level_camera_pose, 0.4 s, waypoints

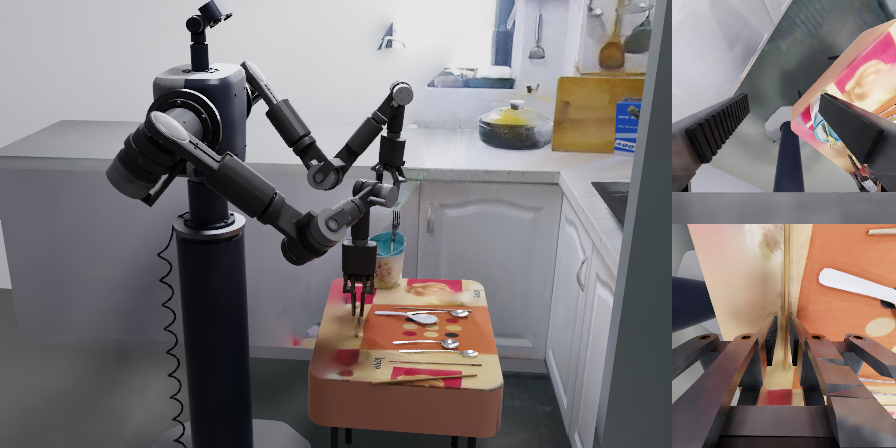R 59 890 1773, -1 100 0, 99 1 -12, 14. L 155 705 2180, -9 100 2, 57 7 -82, 74. Camera 926, 0 34 94, 100 0 0
R515723693499600500599501488014 L539676795491600502557507418074

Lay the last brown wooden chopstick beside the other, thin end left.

R525718676500600500590500457014 L538676795490600502557507418074
